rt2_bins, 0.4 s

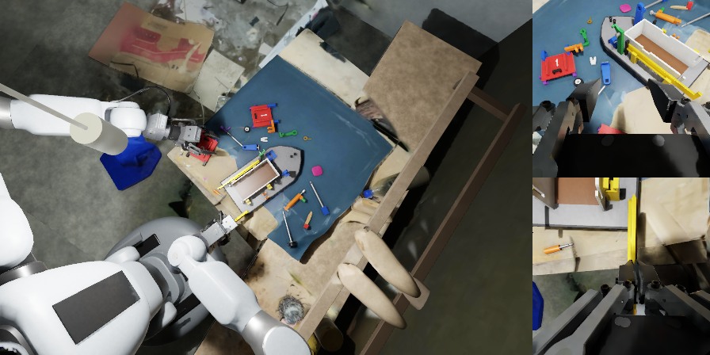R 337 5 54, 35 2 -93, 3 -100 -1, 5. L 463 259 140, 55 -53 -65, -70 -71 -2, 59. Camera 463 -40 1087, 8 11 -99, 81 -59 0

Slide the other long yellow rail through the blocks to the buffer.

0 130 142 125 128 128 124 255 128 128 128 128 128 128 100
